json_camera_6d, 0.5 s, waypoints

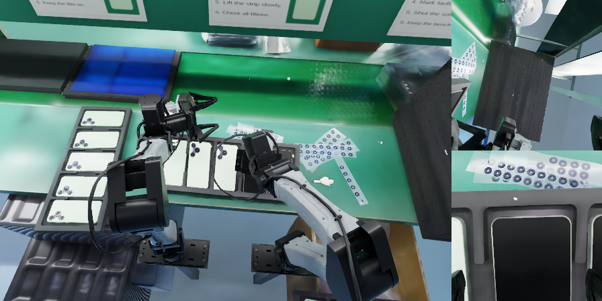R 96 26 834, -2 -15 99, 99 10 3, 88. L -37 -109 776, 92 -28 26, -1 -69 -73, 97. Camera 832, 1 -51 -86
{"right": {"position": [0.096, 0.026, 0.834], "rotation": [0.106, -0.983, -0.148, 0.994, 0.102, 0.034], "gripper": 0.088}, "left": {"position": [-0.037, -0.109, 0.776], "rotation": [-0.383, -0.669, 0.638, -0.010, -0.687, -0.726], "gripper": 0.097}}

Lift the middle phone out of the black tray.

{"right": {"position": [0.015, 0.051, 0.821], "rotation": [0.151, -0.977, -0.149, 0.986, 0.138, 0.097], "gripper": 0.088}, "left": {"position": [-0.037, -0.109, 0.776], "rotation": [-0.382, -0.670, 0.637, -0.010, -0.686, -0.727], "gripper": 0.098}}
